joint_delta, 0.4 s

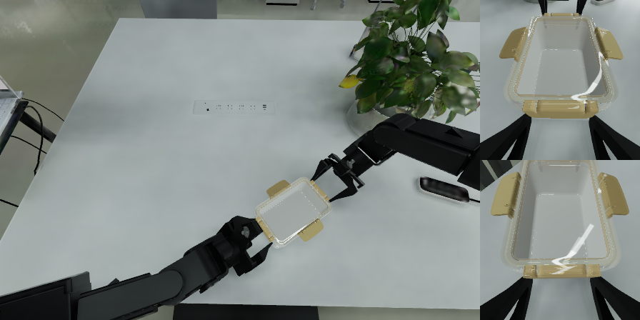R joints -46 42 76 -76 20 67 -41, 427 -187 58, -40 63 -66, 84 54 0, 63. L joints 3 -31 -72 107 16 14 -18, 318 -22 55, 47 -72 -51, -84 -54 0, 62. Torso joints 40. Base. Camera 221 27 593, 49 0 -87, 1 -100 0

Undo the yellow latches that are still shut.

R505505475471472530586489 L509500499524501505423490 B500500500
